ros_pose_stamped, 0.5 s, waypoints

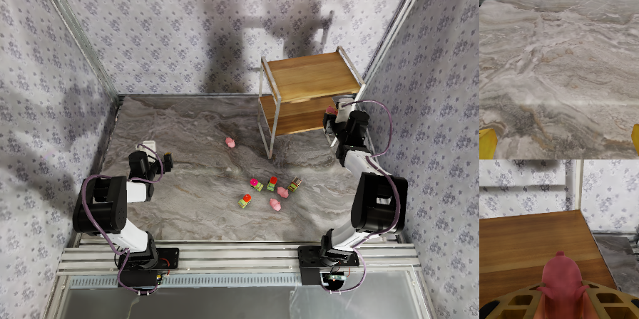R 467 -350 207, 95 6 -32, 6 -100 -1, 22. L 378 329 70, 87 5 -48, 5 -100 -1, 93. Camera -167 0 959, 51 -1 -86, -1 -100 0
right_pose: {position: {x: 0.4665, y: -0.3498, z: 0.2069}, orientation: {x: -0.812, y: -0.020, z: -0.583, w: 0.022}}
right_gripper: {position: 0.0219}
left_pose: {position: {x: 0.3784, y: 0.3285, z: 0.0699}, orientation: {x: -0.861, y: -0.019, z: -0.508, w: 0.018}}
left_gripper: {position: 0.0930}

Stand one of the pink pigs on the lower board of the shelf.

right_pose: {position: {x: 0.4795, y: -0.3520, z: 0.1837}, orientation: {x: -0.824, y: -0.016, z: -0.566, w: 0.014}}
right_gripper: {position: 0.0167}
left_pose: {position: {x: 0.3784, y: 0.3285, z: 0.0700}, orientation: {x: -0.861, y: -0.019, z: -0.508, w: 0.018}}
